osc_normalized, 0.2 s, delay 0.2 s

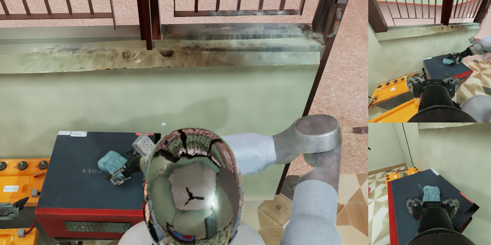R 456 208 628, 42 62 -66, 83 -56 0, 103. L 297 446 760, 76 -31 -58, -39 -92 -2, 103. Camera -257 18 1710, 63 -2 -78, -3 -100 0

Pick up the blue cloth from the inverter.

[-0.042, -0.062, 0.154, 0.000, 0.000, 0.000, -1.00, 0.000, 0.000, 0.000, 0.000, 0.000, 0.000, -1.00]
